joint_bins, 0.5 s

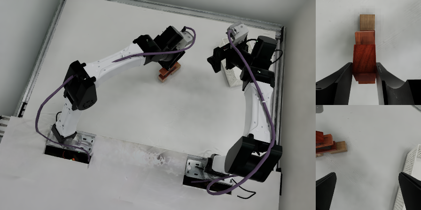R joints -5 88 72 -22 -41 -26, 423 -229 234, 62 61 -48, 69 -72 -1, 86. L joints -42 126 114 -44 -4 -5, 401 -46 128, 44 -31 -84, -58 -81 0, 29. Camera -31 -84 998, 26 5 -96, 21 -98 0

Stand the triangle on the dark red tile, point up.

128 128 128 128 128 128 255 128 130 132 124 128 128 152
